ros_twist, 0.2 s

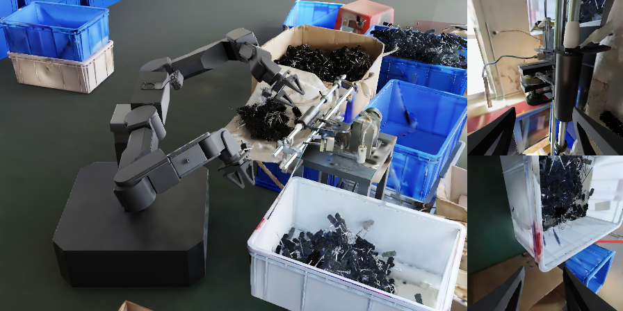R 465 -444 40, 52 -29 -80, 69 -40 60, 45. L 649 -130 181, 75 -44 -50, -43 26 -87, 64. Base. Camera 418 -1827 1095, 0 83 -56, 100 0 0

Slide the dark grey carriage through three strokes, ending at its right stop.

right_twist: {linear: {x: 0.000, y: 0.000, z: 0.000}, angular: {x: 0.00, y: 0.00, z: 0.00}}
right_gripper: {position: 0.045}
left_twist: {linear: {x: 0.010, y: 0.018, z: 0.004}, angular: {x: -0.01, y: 0.00, z: 0.03}}
left_gripper: {position: 0.064}
cmd_vel: {linear: {x: 0.000, y: 0.000}, angular: {z: 0.00}}
